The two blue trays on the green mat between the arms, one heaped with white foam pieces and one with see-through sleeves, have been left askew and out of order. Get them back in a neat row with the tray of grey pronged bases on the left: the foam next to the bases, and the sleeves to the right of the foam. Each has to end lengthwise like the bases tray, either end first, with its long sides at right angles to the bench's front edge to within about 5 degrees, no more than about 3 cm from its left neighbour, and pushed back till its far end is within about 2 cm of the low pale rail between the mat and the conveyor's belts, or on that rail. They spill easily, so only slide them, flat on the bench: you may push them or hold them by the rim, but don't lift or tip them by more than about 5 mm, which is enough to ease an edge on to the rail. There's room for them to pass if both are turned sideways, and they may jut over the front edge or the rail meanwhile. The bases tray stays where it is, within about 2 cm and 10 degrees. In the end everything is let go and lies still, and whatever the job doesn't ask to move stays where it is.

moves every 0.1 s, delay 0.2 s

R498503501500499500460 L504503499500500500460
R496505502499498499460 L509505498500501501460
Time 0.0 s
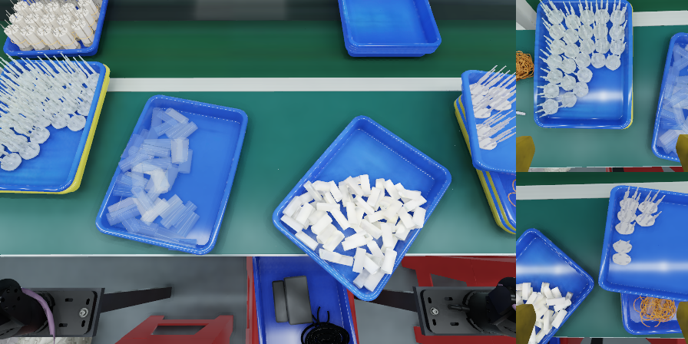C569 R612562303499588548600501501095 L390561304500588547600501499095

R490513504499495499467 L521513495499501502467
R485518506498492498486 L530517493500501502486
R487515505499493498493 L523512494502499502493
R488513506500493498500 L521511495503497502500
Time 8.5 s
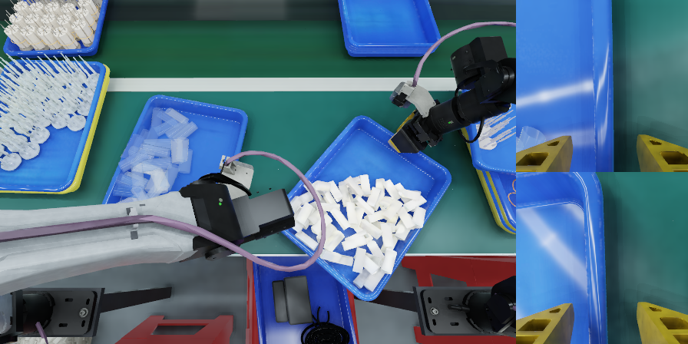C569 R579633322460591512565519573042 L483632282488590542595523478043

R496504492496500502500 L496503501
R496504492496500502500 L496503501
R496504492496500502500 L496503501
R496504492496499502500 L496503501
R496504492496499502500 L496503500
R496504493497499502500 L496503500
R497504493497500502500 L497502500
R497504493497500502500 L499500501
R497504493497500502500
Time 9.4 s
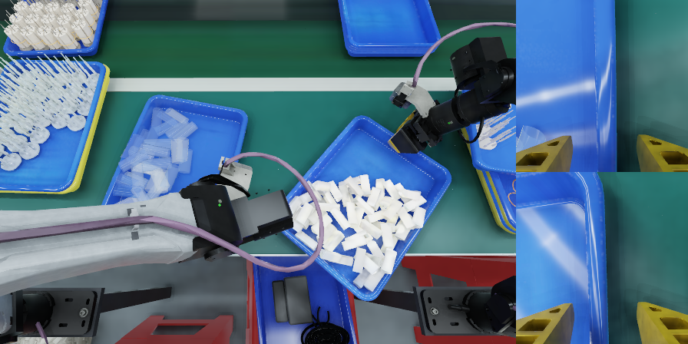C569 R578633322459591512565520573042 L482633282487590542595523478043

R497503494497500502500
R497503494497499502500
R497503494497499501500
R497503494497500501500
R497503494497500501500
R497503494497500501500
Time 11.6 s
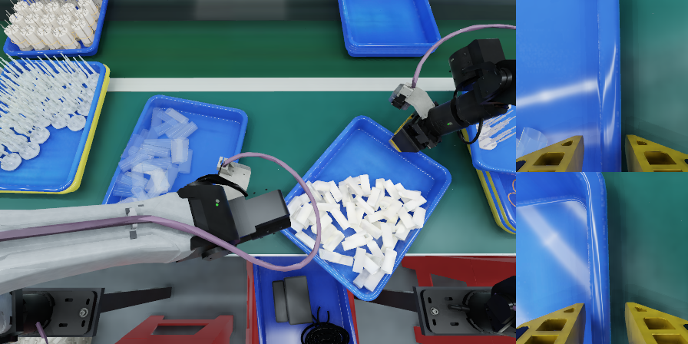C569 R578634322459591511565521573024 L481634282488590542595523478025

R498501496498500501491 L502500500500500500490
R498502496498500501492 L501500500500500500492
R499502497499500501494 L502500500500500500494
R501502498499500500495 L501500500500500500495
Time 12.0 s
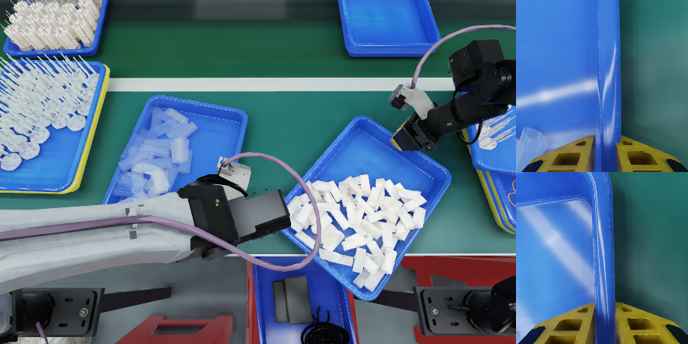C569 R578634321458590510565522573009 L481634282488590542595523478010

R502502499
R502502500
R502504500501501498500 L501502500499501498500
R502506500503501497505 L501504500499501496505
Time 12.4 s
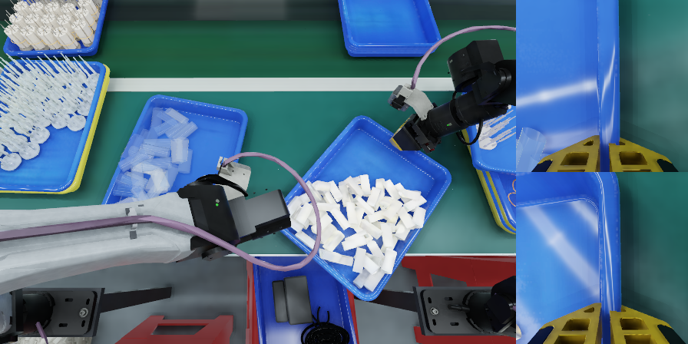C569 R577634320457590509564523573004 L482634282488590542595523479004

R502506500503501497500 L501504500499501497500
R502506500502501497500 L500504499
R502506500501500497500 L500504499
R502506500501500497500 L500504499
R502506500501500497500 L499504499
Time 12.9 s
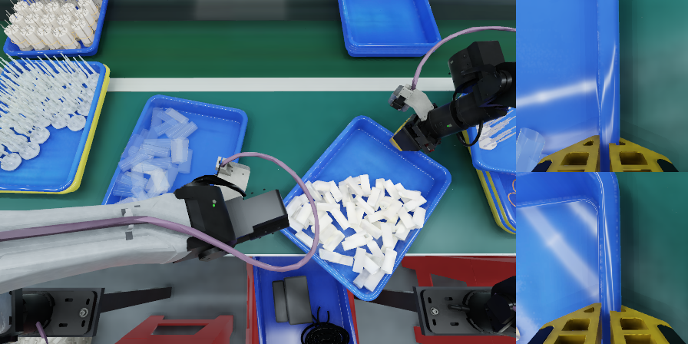C569 R577634320457590510564522573004 L482634282489590542595521479004

R502506500501500497500 L499504499
R502506500501500497500 L499504499
R502506500501500497500 L500504499
R502506500501500497500 L500503499
R502506500501500497500 L499503499
R502506500501500496500 L499503499
R502506500501500497500 L500503499
R502506500501500497500 L499503499
R502506500501500497500 L499504499
R502506500501500496500 L500503499
R502506500501500496500 L500503499
R502506500501500497500 L500503499
R502506500501500497500 L499503499
R502506500501500497500 L499503499
R502506500501500497500 L500503499
R502506500501500497500 L500503499
R502506500501500497500 L500503499
R502506499501500497500 L500503499
R502506500501500497500 L500503499
R502506500501500497500 L500503499
R502494505504500496500 L503494500499499498500
R502482511507500496500 L506484502500497496500
R500486503504502497500 L506486503500502497500
R498490495501504498500 L508487504501506497500
R498490492501506499500 L509488502501510497500
R498492489501508500500 L508489500502513497500
R496492487501509500500 L507490497502517497500
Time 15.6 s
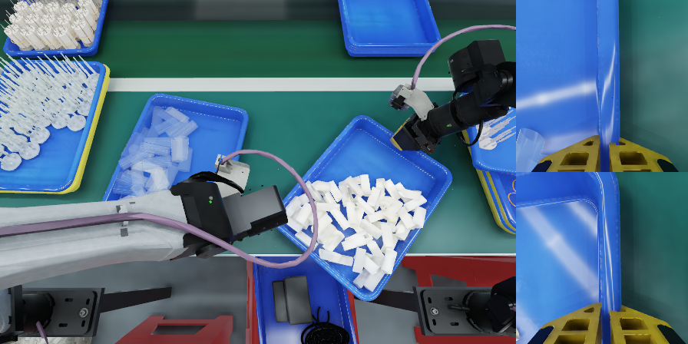C569 R577633320459590511565521573004 L482633283491590542595521476004

R495491485501511501500 L508489496502520496500
R494491481501511501500 L508490495502522496500
R493492478501512501500 L508490494502523495500
R492492477501512501500 L507491493502523495500
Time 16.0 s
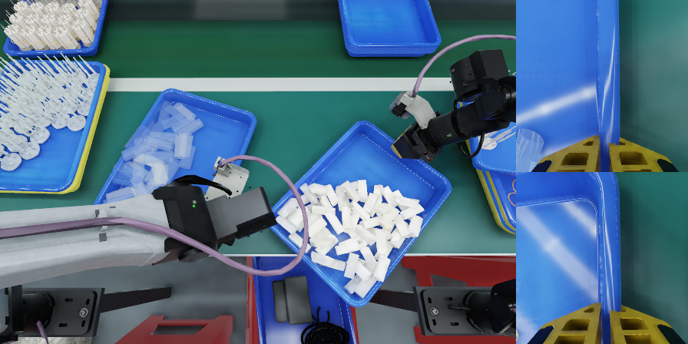C569 R577634315460591514570520569004 L479633282496591542590521463004

R491493477501511502500 L507491492502523495500
R491494478500511502500 L507491492502522495500
R491495478501510502500 L507491492502522495500
R489494479501510502500 L507491493502522495500
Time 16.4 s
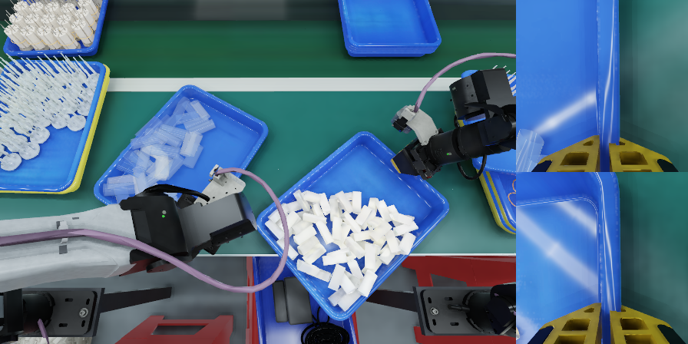C569 R575634306462591517576520562004 L476633280504591542581521446004

R488494479501509502500 L507491493502522495500
R487495480501509502500 L506490495502522495500
R487495482501509503500 L505490496502522495500
R486494486502509503500 L504490498502523495500
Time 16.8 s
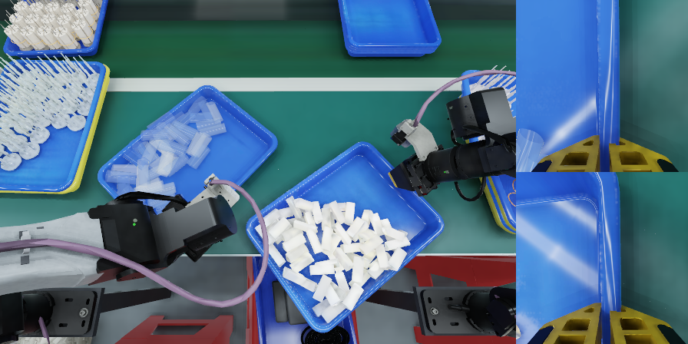C569 R572633299463591520580520556004 L473634277512591540570521431004

R485494488502509503500 L504491500503523495500
R484493492503509503500 L503491502503524495500
R484492496504509504500 L502491504503524495500
R484492499504509504500 L500491507503523495500
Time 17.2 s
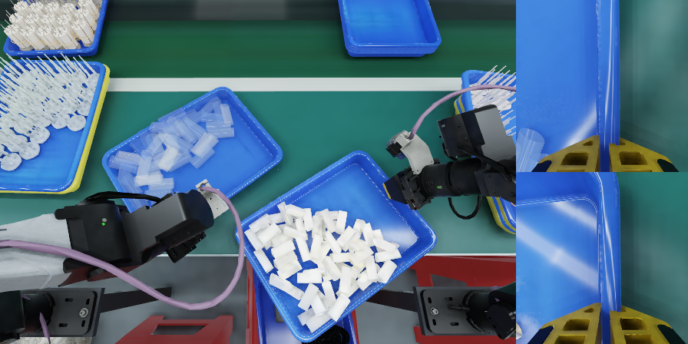C569 R568633293464591522583520552004 L468634277519591537555521420004

R484491501504510504500 L499492509503523495500
R484491503504510505500 L497492511503522496500
R484490504505511505500 L496493512503522496500
R485490504505512505500 L494494512503521497500
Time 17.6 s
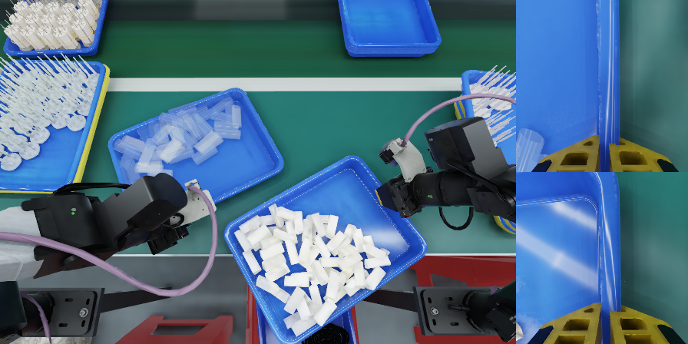C569 R564633290465591524585520548004 L463634280526591533540521411004

R485489504505513505500 L493494512503520498500
R487490503504514505500 L492494514502518498500
R488490502504515505500 L492494516502517499500
R490491500504517504500 L491494517502516499500
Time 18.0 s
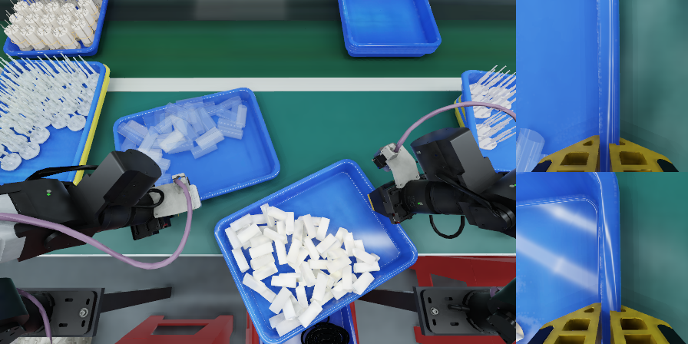C569 R560634287466591526588520543004 L457634285531591529526522406004

R492492497504518503500 L490494519502515499500
R496493496504518503500 L492493520502513498500
R500495495503518502500 L496492520502511498500
R503495497503516502500 L503491518502509497500
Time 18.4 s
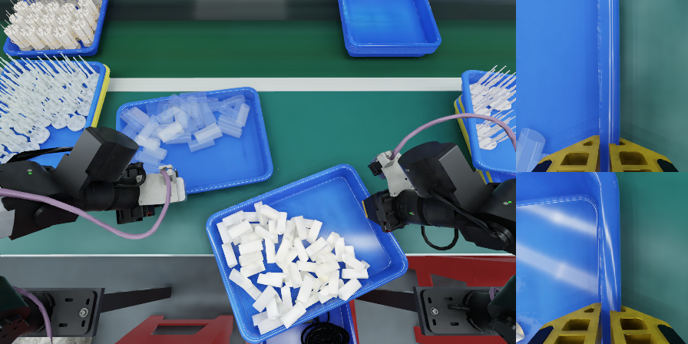C569 R558634283469591528591520535004 L451634290534590526514522404004

R504496499503514501500 L508491516503507496500
R505496502503511501500 L512490513503505495500
R505496503504509500500 L514489512502503495500
R505496505504508500500 L515489511502503495500
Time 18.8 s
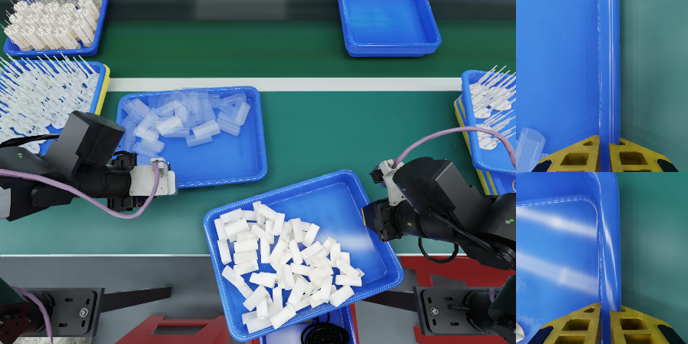C569 R557634279471591530594520528004 L448634294535590524507523403004

R505496506504508500500 L515489510502502495500
R505496507504508500500 L514489508502502495500
R505496507504507500500 L514490508502501495500
R504499507503506500500 L512495506501501495500
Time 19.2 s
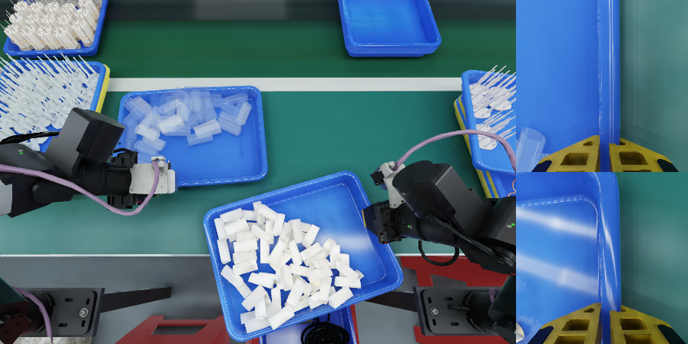C569 R557634278471591530594520527004 L448634295535590524506523403004

R503501506503505499500 L511499504500501496500
R502502506503504499500 L510501503499500496500
R502504506502504499500 L509504502498500497500
R501505505502503498500 L508507501498500497500
R501507505502502498500 L508509500497500498500
R500507505 L507512499496499498500
R499506505502501499500 L506513499496499499500
R499506505 L506513499496499499500
R499506505 L506513499496499499500
R499506505 L506513499496499499500
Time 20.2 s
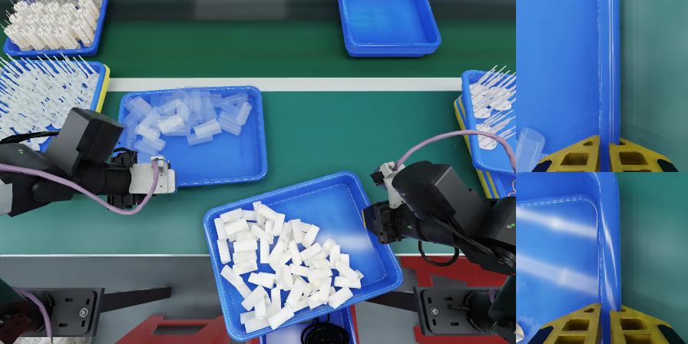C569 R557634278472591531594520527004 L448634295536590523506523403004

R499506505 L506513499496499499500
R499506505 L506513499497499499500
R499506505 L506513499497499499500
R499506505 L506513499497499500500
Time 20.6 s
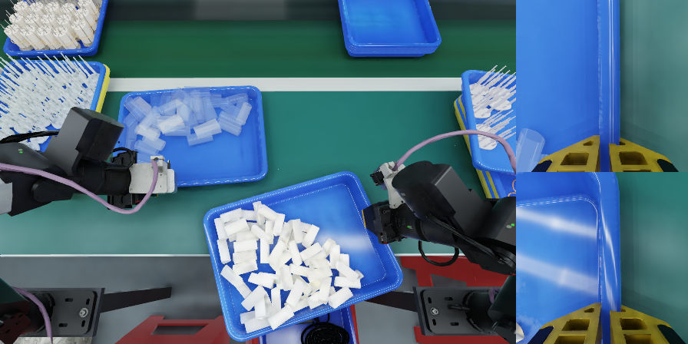C569 R557634278472591531594520527004 L448634295536590523506522403004

R499506505 L506513499497499500500
R496495507505501501500 L505501502499499498500
R494485509507501504500 L503488506501498497500
R494486509507501503500 L504489505500498497500
R495489508506501503500 L504489505500498497500
R501489513508506502500 L509487510502500496500
R506489519510511501500 L513485514504502494500
R508492515508512501500 L515485514504503494500
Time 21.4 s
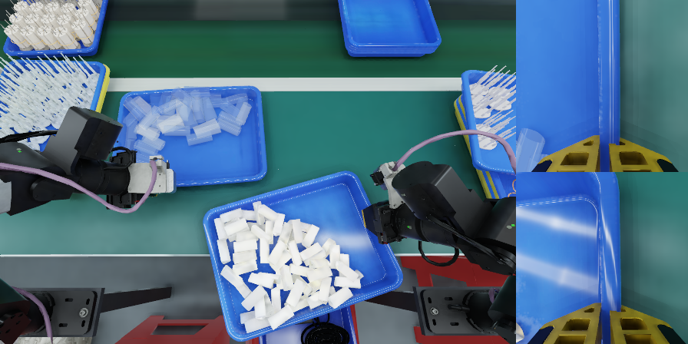C569 R557634278472591531594520527004 L447634295537590523506522403004

R509495511506512500500 L516486514504504494500
R509496507505513500500 L520486514503506493500
R510497504504515500500 L523487514502507493500
R511497500504517500500 L526487516502505493500
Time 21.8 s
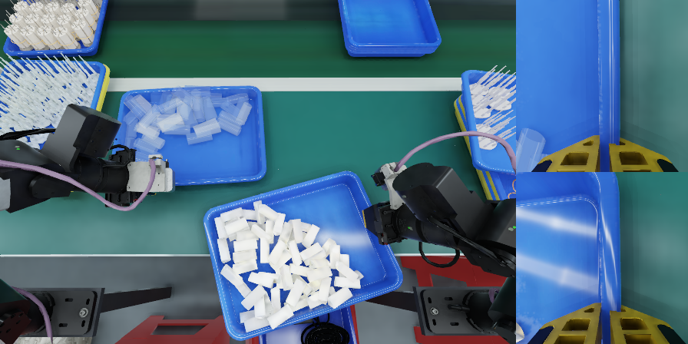C569 R557634278472591531594520526004 L447633296537590522504523403004

R512497496504519500500 L528488517502504493500
R512497496504519500500 L533488517502503493500
R512497497504519501500 L538488517502502493500
R508495499505518502500 L545488514502502493500
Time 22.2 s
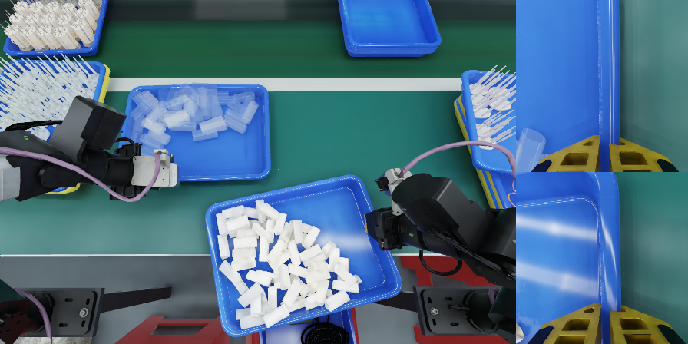C569 R558634275474591533596520520004 L450633299538590521500522403004

R505493501505518503500 L549488512501501494500
R498490502505517504500 L552489510501500494500
R492487504505516506500 L554490508500499495500
R488486505505515507500 L554491506500498495500
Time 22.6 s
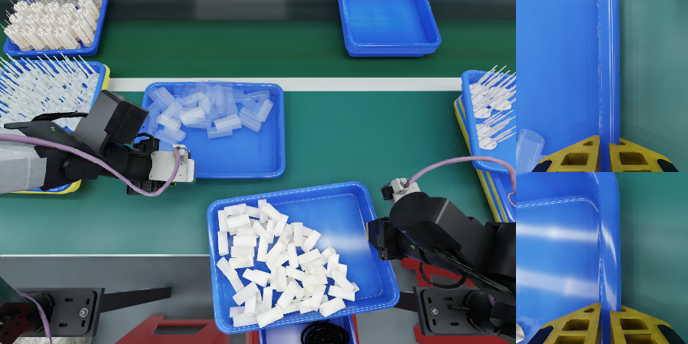C569 R558634271476591535597521512004 L459633301539590519497521402004

R484485505505513508500 L555491505500498496500
R480485506505512509500 L556492504500498496500
R477484506505511510500 L557492503500498496500
R473483507505510511500 L557493501500497497500
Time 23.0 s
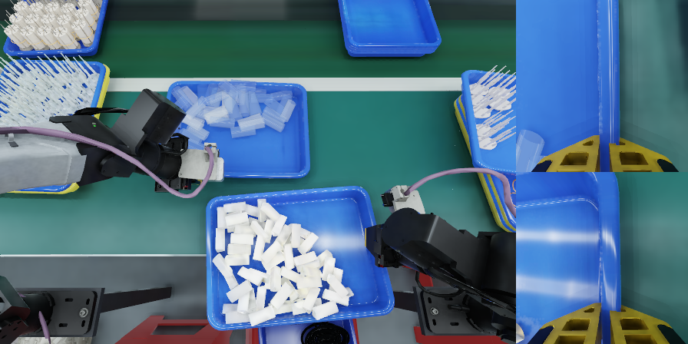C569 R557634268479590537598520507004 L472633301540590517496520402004

R469482508505509512500 L557493501500497497500
R467482508505508512500 L557494500500497497500
R466482509505507512500 L556494499500498497500
R466483508505508511500 L555495498500498497500
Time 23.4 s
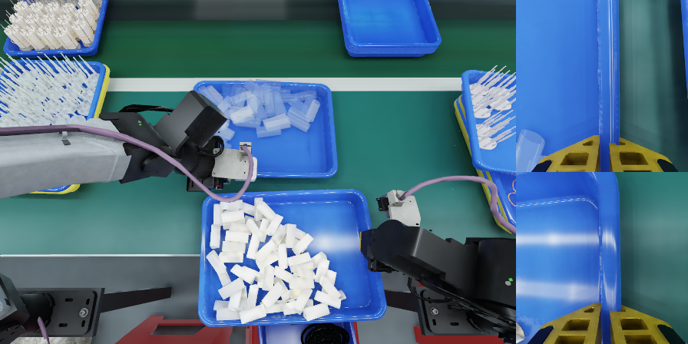C569 R554634266480591537598520502004 L487633301540590517496520402004

R466484508505509510500 L556495497499498497500
R466484507506510510500 L555495497499498498500
R466485507506512510500 L555496496499498498500
R466485506506515510500 L553497494
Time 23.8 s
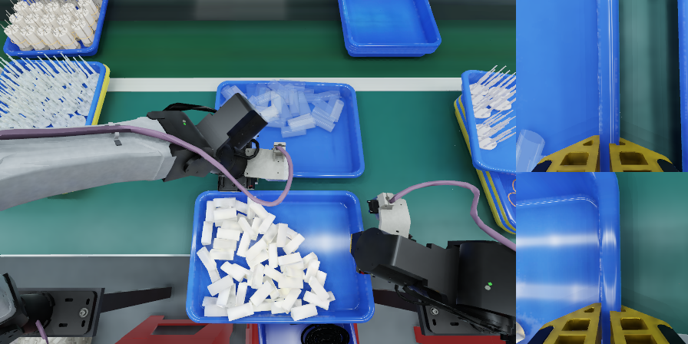C569 R550634265482591538598520499004 L501634302539590517496520402004

R466486506505518510500 L551497492
R465486504506521510500 L549497492
R465487503506523509500 L547497492499499498500
R500500500500500500500 L500500500500500500500
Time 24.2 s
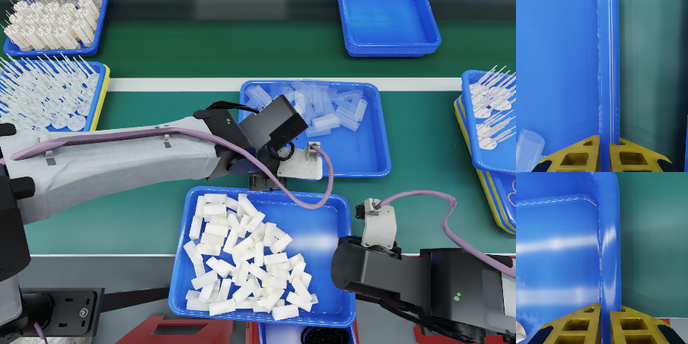C569 R543634263485591539598520491004 L515634302539590517496520402004

R500500500500500500500 L500500500
R508500503500497500500 L497499498
R506499502
R506500502 L502499498
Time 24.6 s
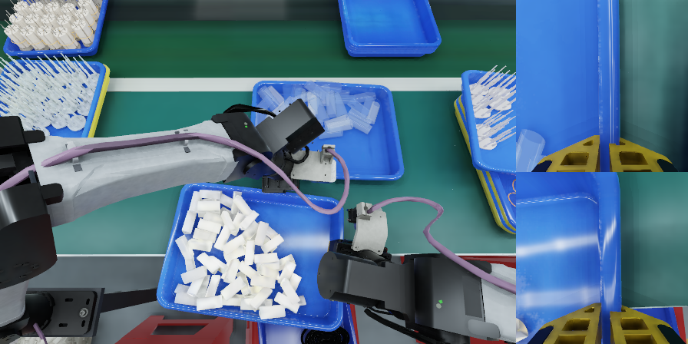C569 R540634261484591538597522488004 L520634301540590518494522403004

R506500502 L502499498
R506500502 L502499498
R506500502 L502499498
R506500502 L501500499499499500500
R506500502 L500501500500500500500
R506500502
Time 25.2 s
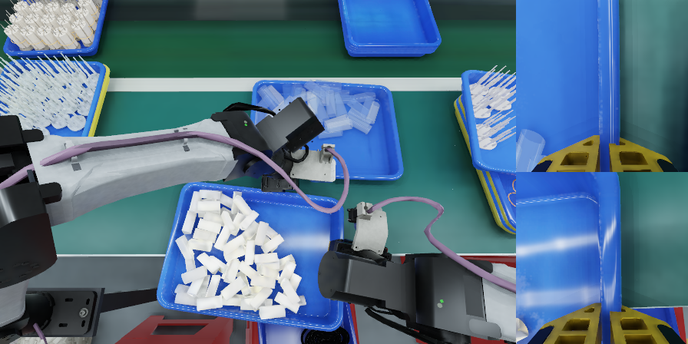C569 R540634261484591538597522488004 L520634301540590517494522403004

R506500502
R506500502
R506500501
R505500501
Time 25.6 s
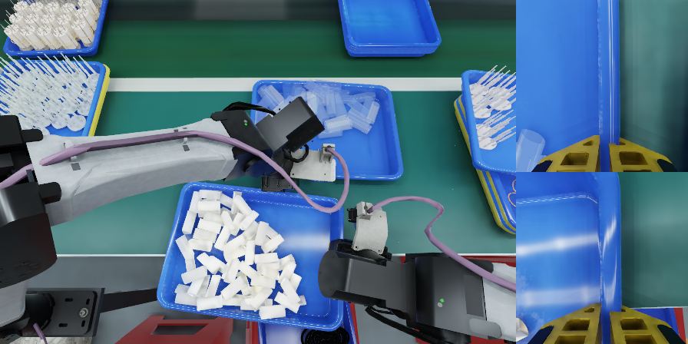C569 R540634261484591538597522488004 L520633301540590517494522403004

R505500501
R505500501
R505500501
R505500501
R505500501
R505500501
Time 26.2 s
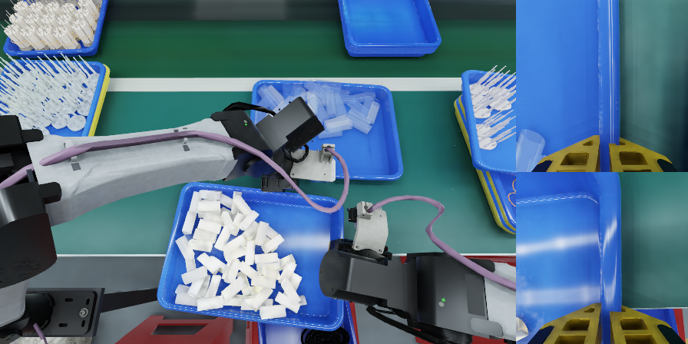C569 R540634261484591538597522489004 L520634301540590517494522403004

R505500501
R504500501
R504500501
R503500501
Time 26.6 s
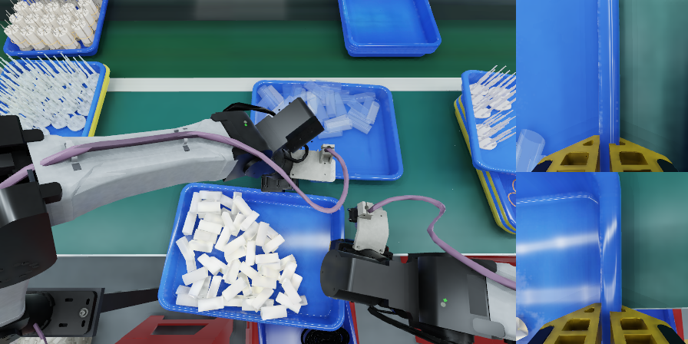C569 R540634261483591538597522489004 L520634301540590518494522403004

R503500501
R503500501
R503500501
R503500501
R503500501
R503500501
R503500501
R503500501
R503500501
R503500501
R503500501
R502500501
R501500500500500500500
R499500500
R497500499
R497500499
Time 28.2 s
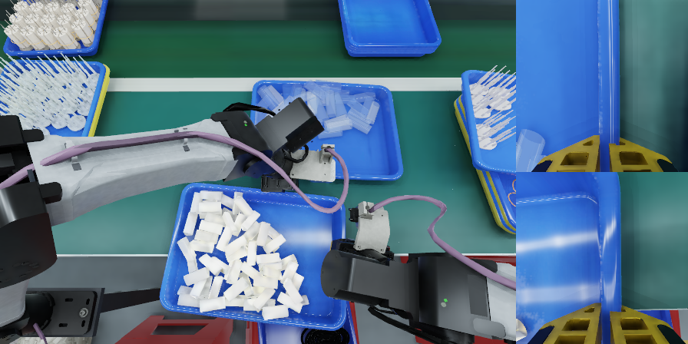C569 R541634262484591539597521489004 L520634301540590518494522403004

R497500499
R498500500
R498500500
R498500499
R497500499
R497500499
R498500500
R498500500
R498500499
R497500499
R497500499
R498500499
R498500499
R498500500
R498500500
R497500499
R497500499
R497500499
R498500500
R498500500
R498500499
R497500499
R497500499
R498500499
R497503499 L501502500
R498506500 L500506500
R498506500 L500506500
R498505500 L500504500
R497503499 L500503500
R497503499 L500503500
R497503499 L500503500
R497503499 L500503500
R497503500 L500503500
R498503500 L500503500
R497503499 L500503500
R497503499 L500503500
R497503499 L500503500
R498503500 L500503500
R498503500 L500503500
R498503499 L500503500
R497503499 L500503500
R497503499 L500503500
R498503500 L500503500
R498503500 L500503500
R497503499 L500503500
R497503499 L500503500
R497503499 L500503500
R498503500 L500503500
R498503499 L500503500
R498504499 L500503500
R497503499 L500503500
R498503500 L500503500
R498503500 L500503501
R498503499 L500503501
R497505499 L500503500
R497507499 L500503500
R497506500 L500503500
R497504500 L500503500
R497504499 L500503500
R497504499 L500503500
R497504499 L500503500
R497504500 L500503500
R498504500 L500503500
R497504499 L500503500
R497504499 L500503500
R497504499 L500503500
R498504500 L500503500
R498504500 L500503500
R498504499 L500503500
R497504499 L500503500
R497504499 L500503500
R498504500 L500503500
R498504500 L500503500
R497504499 L500503500
R497504499 L500503500
R497504499 L500503500
R498504500 L500503500
R498504500 L500503500
R497504499 L500503500
R497504499 L500503500
R497504499 L500503500
R498504500 L500503500
R498504500 L500503500
R496499499500500502500 L501488502501499498500
R494495499502500502500 L502473504502499497500
R494495499 L502473504502499498500
R491493507504504504500 L509480501502501497500
R488491513505508506500 L515486499501502496500
R486492511504509507500 L516488499501502496500
R483492508503508507500 L516488500501501496500
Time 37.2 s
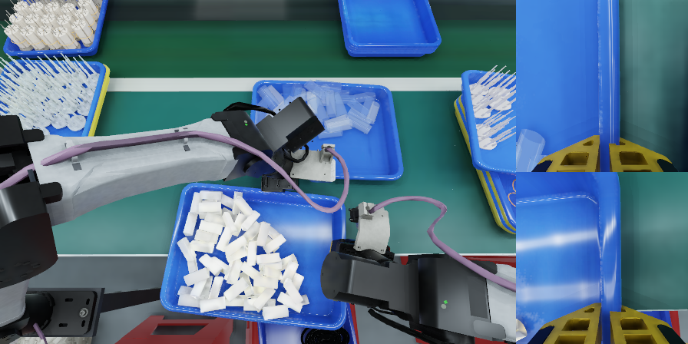C569 R541634262485590540597521490004 L520634301540590517494522403004

R480493505503511507500 L517488498501501497500
R477494503502513508500 L519489497500500498500
R470494501502517509500 L523489496
R463495498501521511500 L526490494
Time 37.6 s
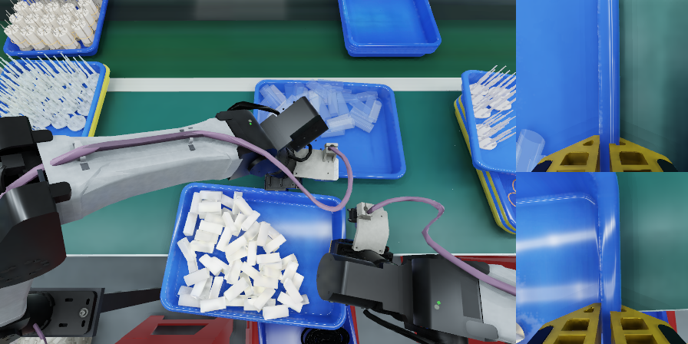C569 R541634262489591541598517489004 L522634302540590518494522403004

R456495498500523513500 L526489495500500498500
R451495498500524515505 L525489495500499498500
R447495497500524517500 L521488497
R445496496500524518500 L517488499501499498500
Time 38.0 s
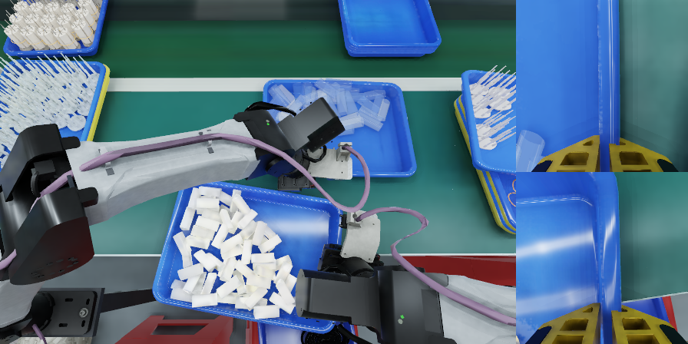C569 R537634260499590544598510481006 L528634302540590518496522402004

R442496495499520519500 L515488497
R440497494499517519500 L514489494500501498500
R438497497499514519500 L515488494
R438498500499513518500 L516489494
